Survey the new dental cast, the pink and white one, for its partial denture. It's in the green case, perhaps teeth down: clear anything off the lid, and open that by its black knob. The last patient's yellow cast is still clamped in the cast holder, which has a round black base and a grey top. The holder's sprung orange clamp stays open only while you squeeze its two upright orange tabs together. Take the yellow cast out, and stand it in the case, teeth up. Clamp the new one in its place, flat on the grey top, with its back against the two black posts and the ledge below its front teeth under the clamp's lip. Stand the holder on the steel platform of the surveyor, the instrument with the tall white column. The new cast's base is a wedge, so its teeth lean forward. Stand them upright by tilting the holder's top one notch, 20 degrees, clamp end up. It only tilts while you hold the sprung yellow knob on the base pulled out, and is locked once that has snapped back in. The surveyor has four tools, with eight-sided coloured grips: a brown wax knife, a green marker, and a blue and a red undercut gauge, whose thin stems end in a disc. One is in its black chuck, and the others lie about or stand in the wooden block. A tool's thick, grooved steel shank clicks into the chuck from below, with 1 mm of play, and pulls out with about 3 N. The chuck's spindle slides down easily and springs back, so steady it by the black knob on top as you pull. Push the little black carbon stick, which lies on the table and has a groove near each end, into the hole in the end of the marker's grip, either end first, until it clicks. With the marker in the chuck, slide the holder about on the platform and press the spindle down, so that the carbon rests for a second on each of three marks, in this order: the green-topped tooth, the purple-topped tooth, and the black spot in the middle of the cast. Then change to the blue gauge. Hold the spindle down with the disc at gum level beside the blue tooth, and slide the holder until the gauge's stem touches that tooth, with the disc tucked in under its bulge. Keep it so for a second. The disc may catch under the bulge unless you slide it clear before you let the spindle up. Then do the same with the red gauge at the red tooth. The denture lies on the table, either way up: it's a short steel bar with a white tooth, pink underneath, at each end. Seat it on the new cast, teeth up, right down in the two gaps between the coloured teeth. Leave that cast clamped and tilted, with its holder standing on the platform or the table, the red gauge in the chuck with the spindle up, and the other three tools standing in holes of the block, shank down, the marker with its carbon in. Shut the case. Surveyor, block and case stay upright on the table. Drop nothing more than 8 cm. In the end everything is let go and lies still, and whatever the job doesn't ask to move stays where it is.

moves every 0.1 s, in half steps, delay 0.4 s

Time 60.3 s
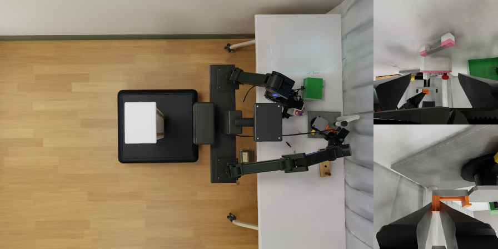C588 R717980250536571560415500552010 L665987283573562471537500593084

L543534484500502500500
L542530485
L527518492
L510508497500502500466
L500504500500502500466
L500502500500500500479
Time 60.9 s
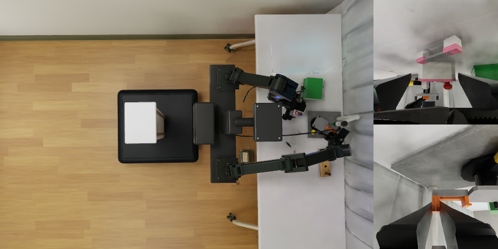C588 R717980250536571560415500552010 L671992280573562470538500593084

L500502500500500500487
L500502500500500500487
L500502500500500500487
hold
hold
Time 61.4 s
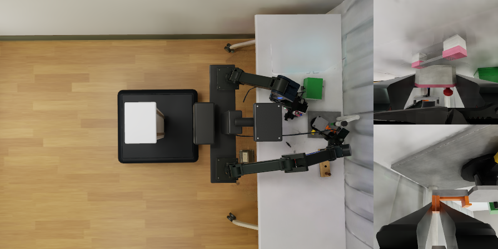C588 R717980250536571560415500552010 L673994280573561470538500592064

L498484501
L496466501
L497452500
L500444497
L499464498
L502484499
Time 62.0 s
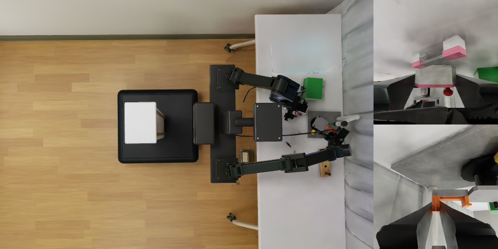C588 R717980250536571560415500552010 L672993280572562470538500592064

L502494499
L503492498
L503490498
L503490498
L503490498
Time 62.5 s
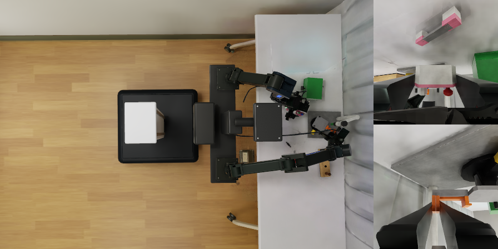C588 R717980250536571560415500552010 L672987280572563470539500592064

L504492499
L503496498
hold
hold
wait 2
L527464479500510500490
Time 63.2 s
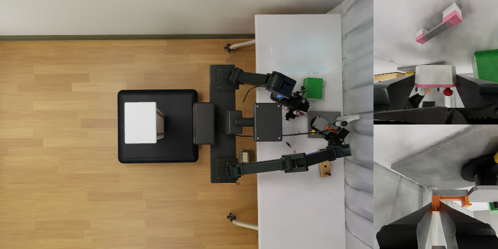C588 R717980250536571560415500552010 L672986280572562470539500592064

L550430457500520500490
L559430453500522500490
L548462461501516504490
L533488471503512508490
L537500473502508506490
L540510473502504506490
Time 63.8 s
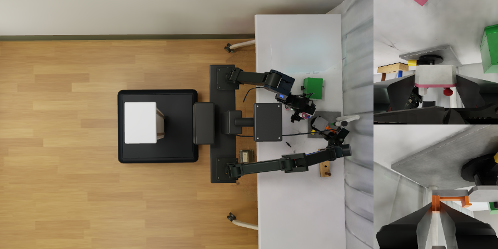C588 R717980250536571560415500552010 L680976274572559464545500589064

L537514476
L519512485
L514512489
L517512489
L518510488
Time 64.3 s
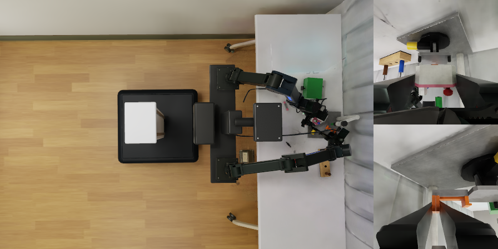C588 R717980250536571560415500552010 L691971266569560459551500586064

L515510490
L514512492
L512512493
L511510494
L512510496
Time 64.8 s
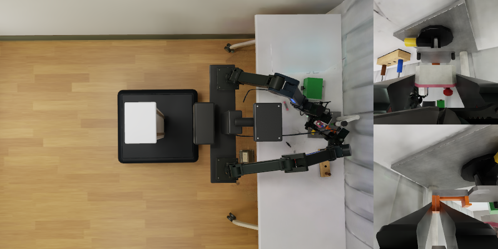C588 R717980250536571560415500552010 L696972263568560458552500585064

L509510495
L504510499
L500508500
L498508501
L498508501
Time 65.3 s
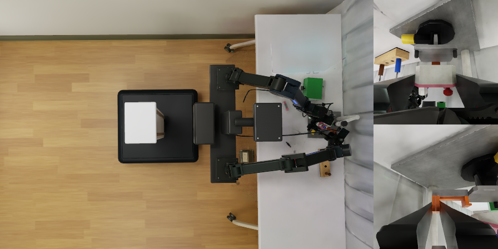C588 R717980250536571560415500552010 L699972261568561458552500585064

L500508500
L500508500
L498506501
L498504501
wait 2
L501510502
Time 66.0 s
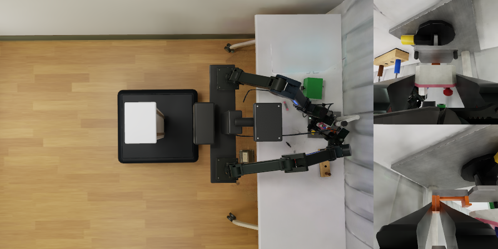C588 R717980250536571560415500552010 L699973261567561459552500585064

L501518502
L503518500
L504512499
L504510499
L503510500502500499490
L503504500
L500504500
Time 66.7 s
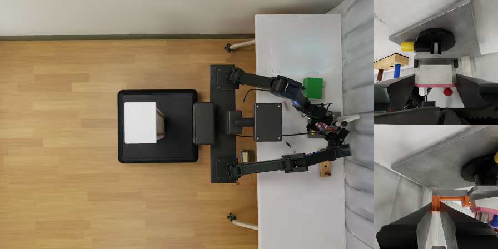C588 R717980250536571560415500552010 L699977261567563459552501586064

L497504502
L497502502500500500517
L497504502500500500517
L497502502500500500512
L497504502
